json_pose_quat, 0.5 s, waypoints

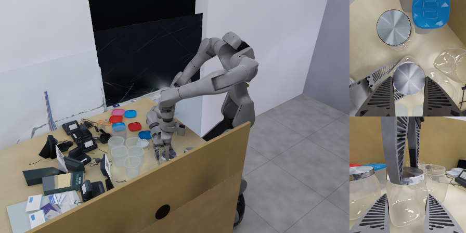R 473 199 58, 1 96 -28, 100 -1 0, 96. L 472 219 126, 0 0 -100, 42 91 0, 83. Camera 897 1481 1294, -28 -77 -56, -94 34 0
{"right": {"position": [0.473, 0.199, 0.058], "rotation": [0.422, -0.569, -0.562, -0.428], "gripper": 0.096}, "left": {"position": [0.472, 0.219, 0.126], "rotation": [0.002, 0.215, 0.977, -0.001], "gripper": 0.083}}

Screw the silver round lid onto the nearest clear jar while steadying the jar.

{"right": {"position": [0.472, 0.199, 0.057], "rotation": [0.422, -0.568, -0.562, -0.428], "gripper": 0.055}, "left": {"position": [0.468, 0.218, 0.123], "rotation": [-0.001, 0.410, 0.912, 0.003], "gripper": 0.078}}
